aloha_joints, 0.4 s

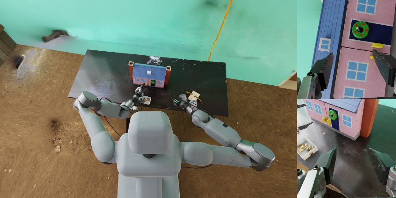R joints 50 -6 -104 135 79 -13 16, 456 -202 190, 78 38 -50, 43 -90 0, 50. L joints -23 -58 113 -95 -23 9 -63, 594 29 115, 84 -54 1, -12 -20 -97, 57. Camera -142 7 1274, 47 -1 -88, 0 -100 1
[-0.399, -1.014, 1.968, -1.662, -0.409, 0.160, -1.107, 0.57, 0.879, -0.113, -1.822, 2.359, 1.385, -0.225, 0.277, 0.50]

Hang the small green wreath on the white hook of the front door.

[-0.474, -0.898, 2.029, -1.745, -0.353, 0.119, -1.106, 0.70, 0.879, -0.113, -1.822, 2.359, 1.385, -0.225, 0.277, 0.50]
